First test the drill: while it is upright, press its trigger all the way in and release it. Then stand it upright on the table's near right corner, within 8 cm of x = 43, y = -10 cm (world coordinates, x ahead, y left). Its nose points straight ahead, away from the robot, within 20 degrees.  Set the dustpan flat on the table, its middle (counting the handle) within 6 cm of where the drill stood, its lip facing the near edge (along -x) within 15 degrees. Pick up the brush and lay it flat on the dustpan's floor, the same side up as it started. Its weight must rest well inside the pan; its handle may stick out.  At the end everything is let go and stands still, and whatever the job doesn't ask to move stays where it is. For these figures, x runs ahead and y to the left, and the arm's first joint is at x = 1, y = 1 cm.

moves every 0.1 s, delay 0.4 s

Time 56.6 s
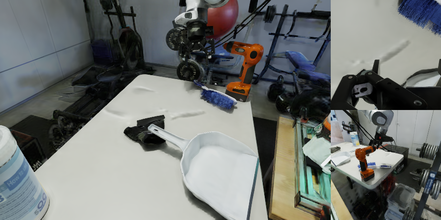C534 R539573441506589455593479470085e630480406

R516515533500472510500
R510511523499478508500
R508510519499481508500
R506509516499483508500
R505509515500484507500
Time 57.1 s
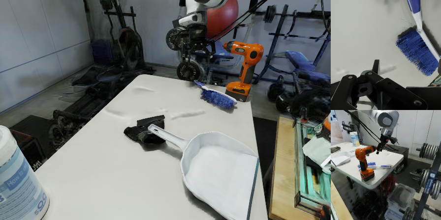C534 R545578456512592462599488503085e629483412

R503509514500486507500
R500509512500488507500
R499509510499490507500
R498509509499491507500
R499509509499491506500
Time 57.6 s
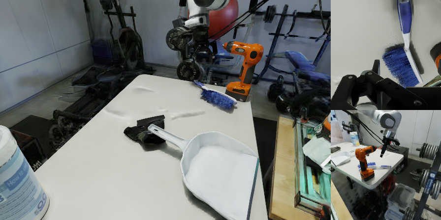C534 R551580463515593466597493523085e630484414

R499509509500491506500
R498509509500492506500
R496508506499494506500
R496507503499495506500e506501507
R495506502499496505500
